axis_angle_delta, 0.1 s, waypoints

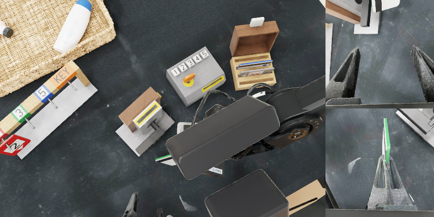R 207 9 138, 18 62 -76, 82 -53 -24, 4. L 159 136 144, 59 -47 -65, -81 -33 -49, 67. Camera 199 76 817, 18 -10 -98, -49 -87 0

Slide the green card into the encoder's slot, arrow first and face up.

right position: 0.6 -2.4 -0.4; rotation: -0.59 -0.78 0.21 9.5; gripper: 0.0
left position: 0.1 0.2 0.1; rotation: -0.43 0.63 0.64 0.7; gripper: 6.8
